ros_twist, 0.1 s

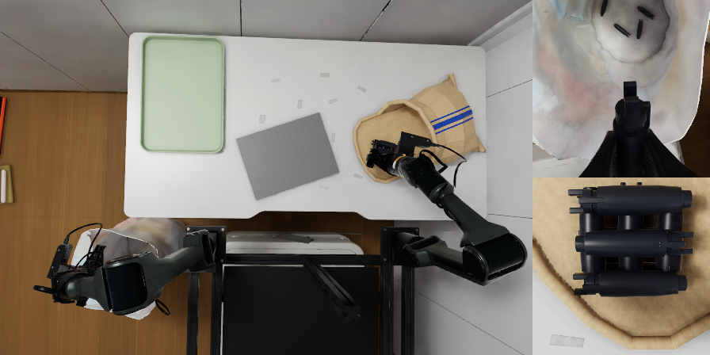R 257 -242 80, 18 -3 -98, -22 -98 -1, 99. L -85 612 80, -10 8 -99, 96 -25 -12, 12. Camera 160 190 1116, 4 -6 -100, 2 -100 6

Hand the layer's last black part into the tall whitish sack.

right_twist: {linear: {x: 0.001, y: -0.007, z: -0.004}, angular: {x: 0.00, y: 0.00, z: 0.00}}
right_gripper: {position: 0.100}
left_twist: {linear: {x: -0.024, y: 0.007, z: -0.004}, angular: {x: 0.00, y: 0.00, z: 0.00}}
left_gripper: {position: 0.000}
